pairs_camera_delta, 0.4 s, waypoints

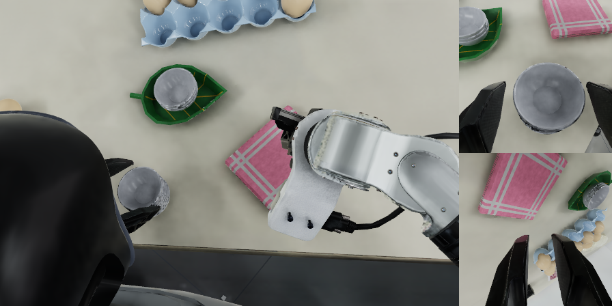R 75 -15 680, -16 -7 98, -92 -34 -18, 19. L -108 41 767, 83 -30 47, 52 72 -46, 68. Camera 727, -24 -38 -89

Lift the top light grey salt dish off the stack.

R: position x=+0 y=+0 z=+0 rotation rx=+0.0 ry=-0.1 rz=-0.1 grip=+1 | L: grip=-23
